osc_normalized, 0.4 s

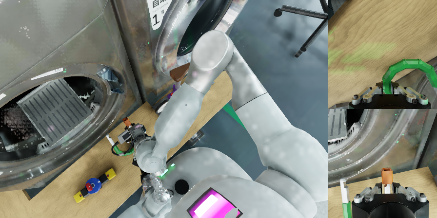R 450 3 336, 61 -3 -79, -15 -99 -8, 23. L 381 25 267, 83 -25 -50, 48 79 39, 18. Camera 203 13 1180, 23 -20 -95, -66 -75 0

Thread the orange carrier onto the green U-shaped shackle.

[-0.071, 0.014, -0.066, 0.000, 0.000, 0.000, 0.84, 0.000, 0.000, 0.000, 0.000, 0.000, 0.000, 0.96]
